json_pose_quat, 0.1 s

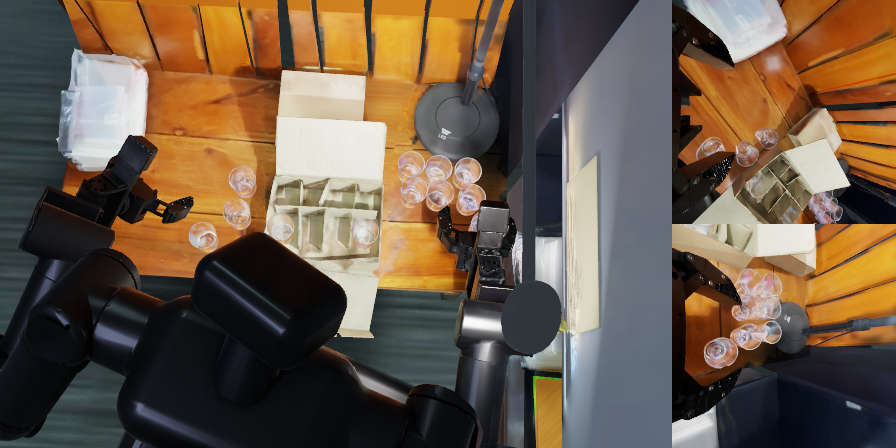R 446 -201 100, 67 24 -70, 31 -95 -2, 65. L 271 327 161, 55 -16 -82, -28 -96 0, 82. Camera 14 -108 1620, 20 8 -98, 39 -92 0
{"right": {"position": [0.446, -0.201, 0.100], "rotation": [0.070, -0.911, -0.142, -0.381], "gripper": 0.065}, "left": {"position": [0.271, 0.327, 0.161], "rotation": [0.043, 0.945, -0.132, 0.297], "gripper": 0.082}}

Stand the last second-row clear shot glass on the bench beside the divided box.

{"right": {"position": [0.444, -0.235, 0.102], "rotation": [0.051, -0.915, -0.127, -0.379], "gripper": 0.064}}
